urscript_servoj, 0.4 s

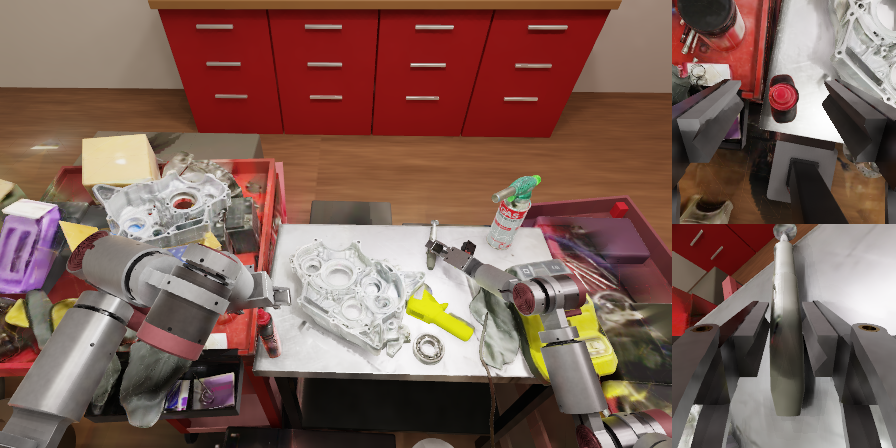R joints 131 -87 -85 -73 11 59 38, 642 -182 28, 77 27 -58, -16 -80 -58, 24. L joints -4 81 -26 -109 -81 123 -121, 368 219 183, 37 7 -93, 19 -98 1, 58. Camera -7 45 857, 66 4 -75, 4 -100 -1
servoj([2.2907, -1.5249, -1.4915, -1.2660, 0.1857, 1.0273, 0.6618]) # right
rq_move(181) # right
servoj([-0.0754, 1.4205, -0.4609, -1.8959, -1.4109, 2.1413, -2.1060]) # left
rq_move(75) # left

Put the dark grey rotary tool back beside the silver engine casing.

servoj([2.3571, -1.5565, -1.5298, -1.2357, 0.0692, 1.0988, 0.6754]) # right
rq_move(139) # right
rq_move(70) # left
